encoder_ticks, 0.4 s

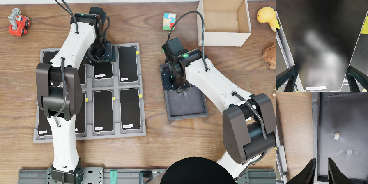R joints 24 105 73 -52 -3 17, 322 -101 73, 9 9 -99, 12 -99 -8, 20. L joints -11 132 111 -71 3 -13, 430 168 60, -3 -4 -100, 7 -100 4, 76. Camera 18 15 885, 33 1 -94, 0 -100 -2
2320,3237,2878,1461,2011,2241,20,1927,3544,3306,1242,2079,1895,76

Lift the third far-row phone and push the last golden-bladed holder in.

2300,3322,2932,1408,2038,2293,19,1928,3572,3280,1260,2064,1902,60
